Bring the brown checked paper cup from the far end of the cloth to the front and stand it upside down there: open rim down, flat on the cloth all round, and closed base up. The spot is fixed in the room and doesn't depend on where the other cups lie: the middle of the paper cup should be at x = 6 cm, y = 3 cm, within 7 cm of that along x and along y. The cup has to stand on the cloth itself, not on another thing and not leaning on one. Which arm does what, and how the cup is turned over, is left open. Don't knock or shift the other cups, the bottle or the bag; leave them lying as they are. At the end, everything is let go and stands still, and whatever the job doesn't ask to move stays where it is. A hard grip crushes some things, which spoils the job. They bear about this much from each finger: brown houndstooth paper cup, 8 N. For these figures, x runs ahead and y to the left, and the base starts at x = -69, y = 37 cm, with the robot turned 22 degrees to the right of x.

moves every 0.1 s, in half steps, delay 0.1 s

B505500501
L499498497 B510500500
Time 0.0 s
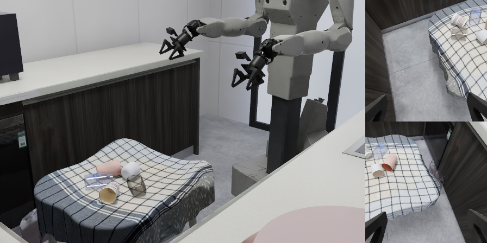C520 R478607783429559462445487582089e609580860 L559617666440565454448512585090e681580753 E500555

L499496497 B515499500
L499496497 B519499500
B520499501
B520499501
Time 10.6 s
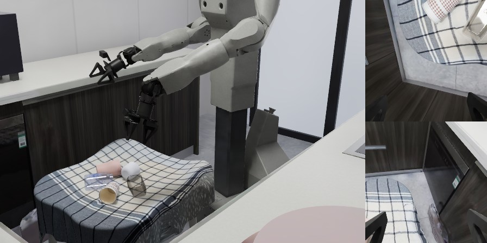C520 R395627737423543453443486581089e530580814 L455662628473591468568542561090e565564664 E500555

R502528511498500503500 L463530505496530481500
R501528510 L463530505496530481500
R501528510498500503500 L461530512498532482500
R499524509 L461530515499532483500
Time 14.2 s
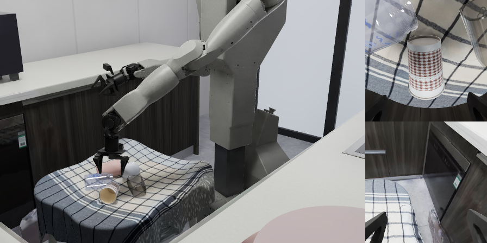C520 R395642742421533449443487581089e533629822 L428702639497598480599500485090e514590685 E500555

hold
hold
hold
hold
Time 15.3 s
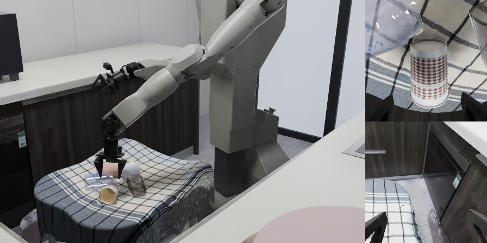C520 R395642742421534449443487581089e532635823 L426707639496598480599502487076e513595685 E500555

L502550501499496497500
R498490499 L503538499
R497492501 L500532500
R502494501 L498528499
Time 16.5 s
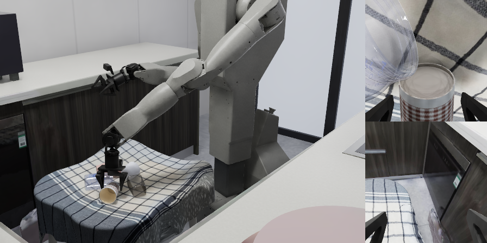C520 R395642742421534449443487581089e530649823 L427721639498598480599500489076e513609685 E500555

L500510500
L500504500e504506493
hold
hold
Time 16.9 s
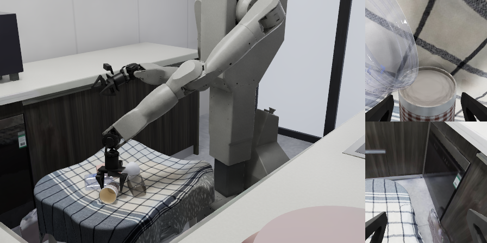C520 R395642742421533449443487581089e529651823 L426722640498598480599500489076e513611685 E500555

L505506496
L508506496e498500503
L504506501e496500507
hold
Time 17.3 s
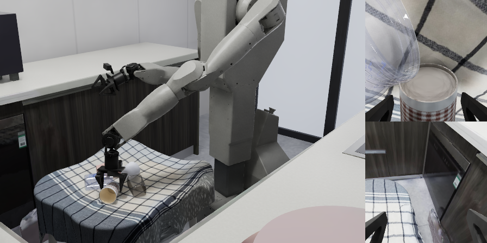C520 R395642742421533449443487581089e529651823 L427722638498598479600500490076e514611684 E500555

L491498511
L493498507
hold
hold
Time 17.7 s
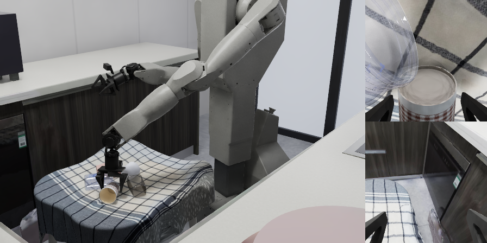C520 R395642742421533449443487581089e529651823 L427722639498598480599500490076e513611685 E500555

hold
hold
hold
hold
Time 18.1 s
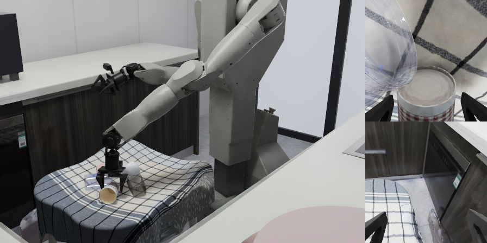C520 R395642742421533449443487581089e529651823 L427722639498598480599500490076e513611685 E500555

hold
L500500500500500500495
L500500500500500500495
L500500500500500500495
L500500500500500500495
L500500500500500500495
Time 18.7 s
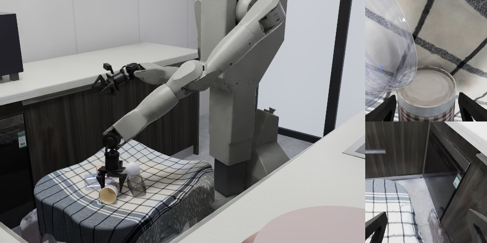C520 R395642742421533449443487581089e529651823 L427722639498598480599500490069e513611685 E500555

L500500500500500500495
L500500500500500500495
L500500500500500500495
L500500500500500500495
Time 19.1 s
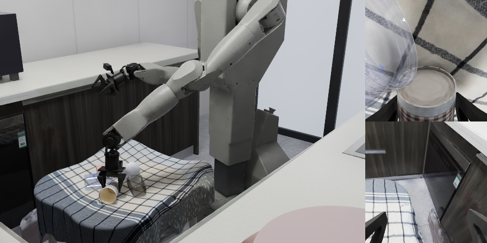C520 R395642742421533449443487581089e529651823 L427722639498598480599500490060e513611685 E500555

L500500500500500500495
L500500500500500500495
L500500500500500500495
L500500500500500500495
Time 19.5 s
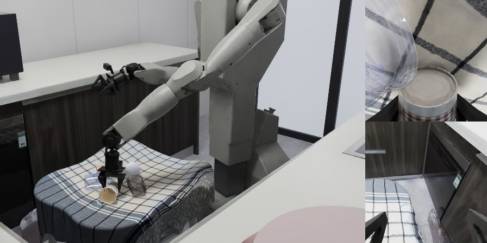C520 R395642742421533449443487581089e529651823 L427722639498598480599500490058e513611685 E500555

L500500500500500500509
hold
hold
hold
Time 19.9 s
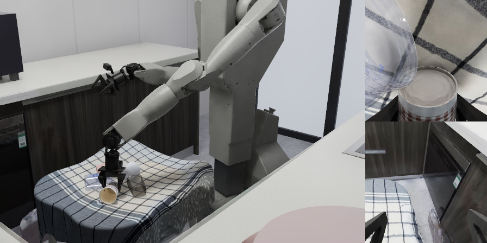C520 R395642742421533449443487581089e529651823 L427722639498598480599500490058e514611684 E500555

L500486500506512509500
L498476499509520515500
L504476493508520517500e615548370
L529452481513510513500e620538366
L535448480512502508500e602526390
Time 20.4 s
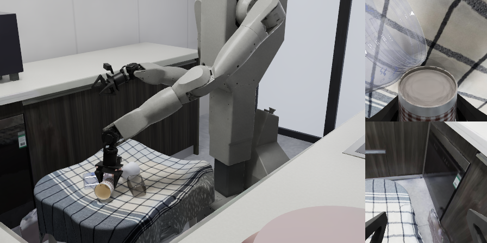C520 R395642742421533449443487581089e529651823 L423719643490598484598507481058e523615673 E500555

L530410487519498508500e599512393
L519426493516498505500e567504427
L509454489507498504500e535500461
L505488489
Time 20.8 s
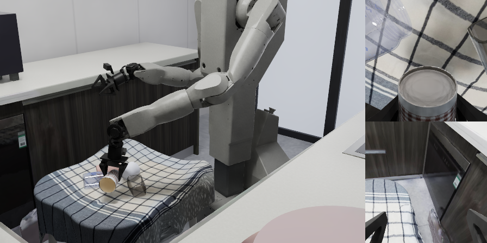C520 R395642742421533449443487581089e529651823 L427708641486599494598513483058e536618659 E500555

L503504499
L505504503
hold
hold
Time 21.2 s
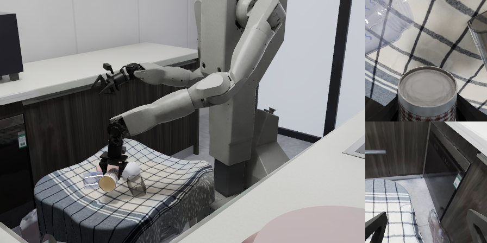C520 R395642742421533449443487581089e529651823 L428707640486599494598513484058e537618657 E500555

hold
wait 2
L509482516515496503500
L518464531528492504500
L527458539534490506500
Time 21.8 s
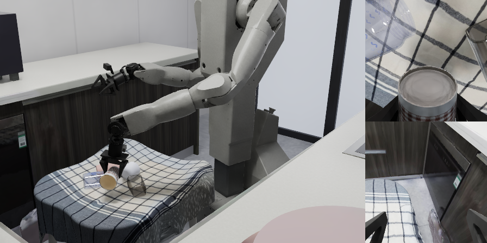C520 R395642742421533449443487581089e529651823 L428705644485599500598515486058e540619656 E500555

L536462536533490505500
L543470548534490503500
L544474553534490503500
L529486536521494502500
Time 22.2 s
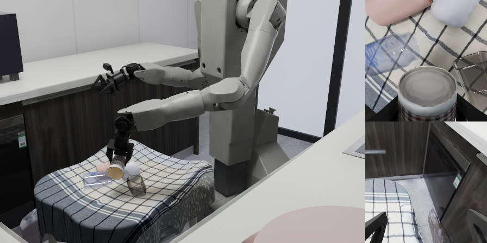C520 R395642742421533449443487581089e529651823 L434696653480595523598521498058e550622652 E500555

L529488536519496503500
L531480547527492503500
L523480542521494504500
L532492538521494502500
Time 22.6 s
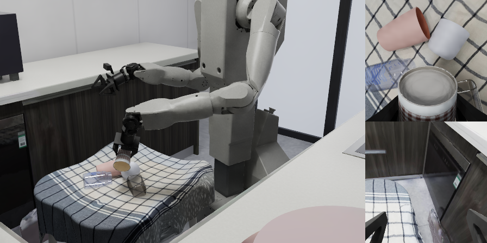C520 R395642742421533449443487581089e529651823 L438691662476590538597523506058e559626651 E500555

L537486549527492503500
L530490541522494503500
L533498541521494502500
L533490551528492504500
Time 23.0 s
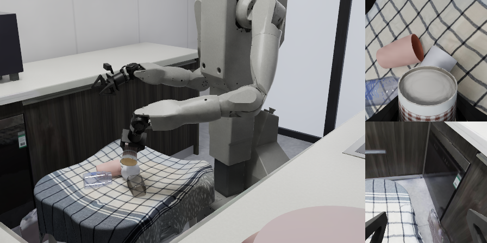C520 R395642742421533449443487581089e529651823 L444689670473582550596523514058e567630653 E500555

L526488541521494504500
L531502540522494503500
L535498549529490503500
L537498560536490504500
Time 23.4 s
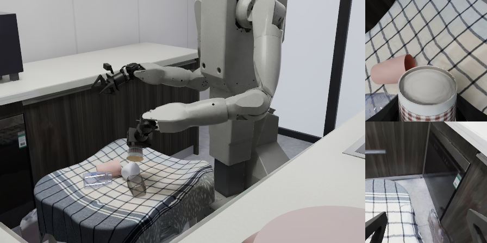C520 R395642742421533449443487581089e529651823 L449686679468572562595523523058e574634655 E500555

L543510562534492503500
L540514560536490504500
L537516556536490504500
L530518549534490506500
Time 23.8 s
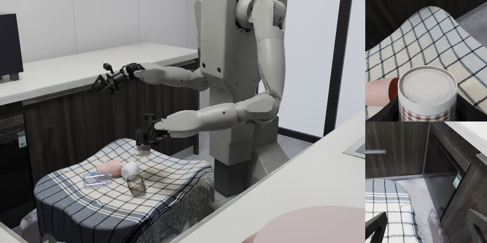C520 R395642742421533449443487581089e529651823 L457687690461554575592518535058e584639661 E500555

L526520548534490506500
L522524543537490505500
L522532539536490504500
L518538531536490504500
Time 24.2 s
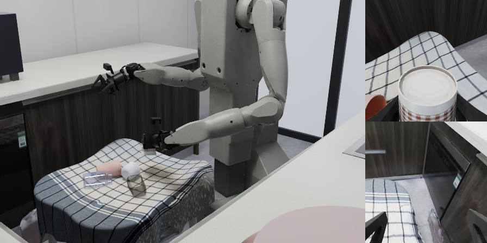C520 R395642742421533449443487581089e529651823 L462690698454532583589513545058e590644670 E500555

L515536529536490504500
L509540523536488504500
L507540519536488504500
L503544514522494503500
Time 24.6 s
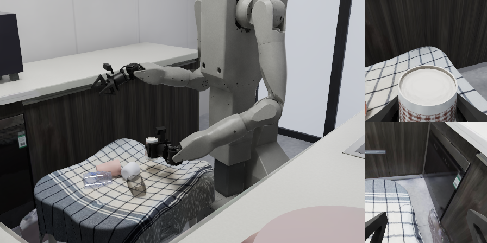C520 R395642742421533449443487581089e529651823 L464697703447510584585503553058e590647679 E500555

L501540510509498501500
L498530503
L491516499
L492512497
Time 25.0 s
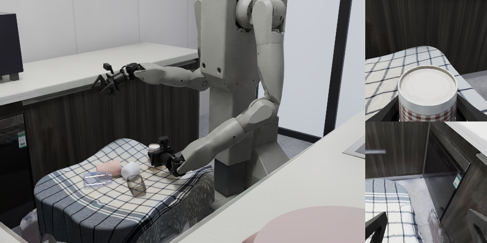C520 R395642742421533449443487581089e529651823 L466706705445504584584499555058e587649684 E500555

L494510498
L496512499
L497510498
L496508499
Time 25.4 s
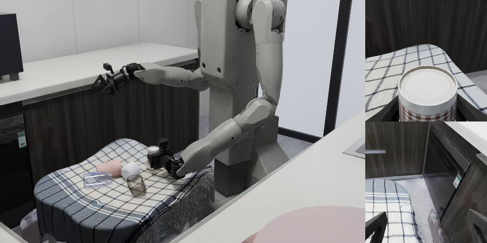C520 R395642742421533449443487581089e529651823 L466708705445504583584499555058e584649685 E500555

L496508499
L496504499
L496500499
L496496499
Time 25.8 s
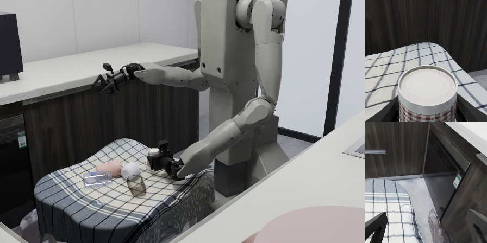C520 R395642742421533449443487581089e529651823 L466710705445503583583499555058e583649685 E500555

L496496499
L496496499
L496496499
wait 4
L501500498502500501533
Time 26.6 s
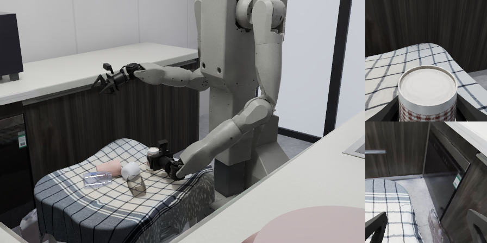C520 R395642742421533449443487581089e529651823 L465710705445503583583500555058e582649685 E500555

L503500495500500500533
L507498490501500498520
L511494483
L524474468
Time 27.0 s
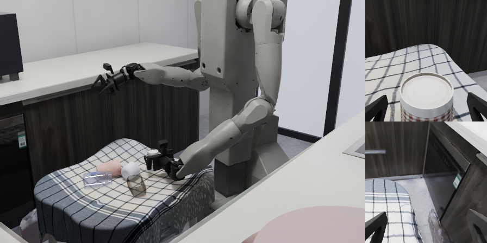C520 R395642742421533449443487581089e529651823 L465709705445502584584500555089e583648684 E500555

L536456449
L541434441
L541422445
L527450470
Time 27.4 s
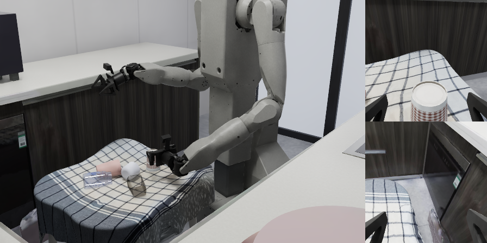C520 R395642742421533449443487581089e529651823 L470698696445502584584499555089e591647679 E500555

L514486490
L506506502
L504504508
L504504505
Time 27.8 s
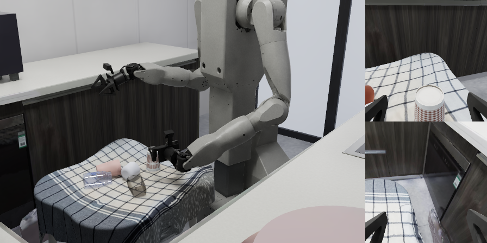C520 R395642742421533449443487581089e529651823 L472693692445502584584500555089e596646676 E500555

L504504501
L501502498
L501500498
hold
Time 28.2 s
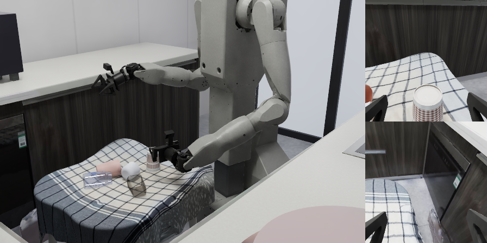C520 R395642742421533449443487581089e529651823 L473693693445502584584500555089e597646676 E500555

hold
hold
hold
hold
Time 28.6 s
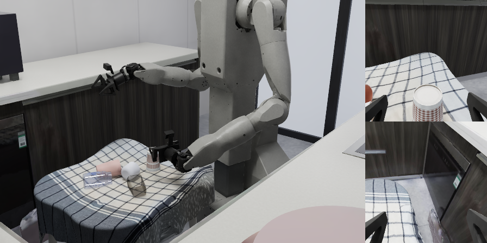C520 R395642742421533449443487581089e529651823 L473693693445502584584500555089e597646676 E500555

hold
hold
hold
hold
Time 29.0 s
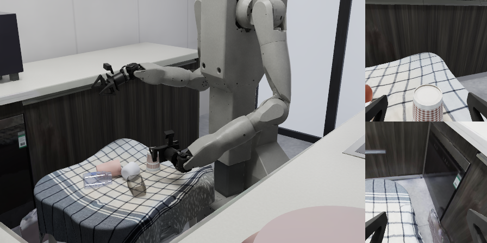C520 R395642742421533449443487581089e529651823 L473693693445502584584500555089e597646676 E500555

hold
hold
hold
hold
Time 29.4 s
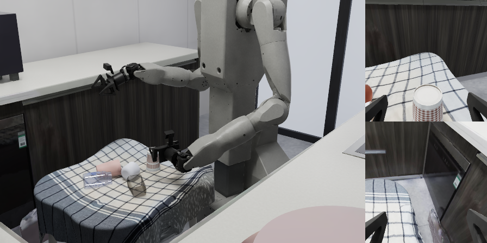C520 R395642742421533449443487581089e529651823 L473693693445502584584500555089e597646676 E500555

done
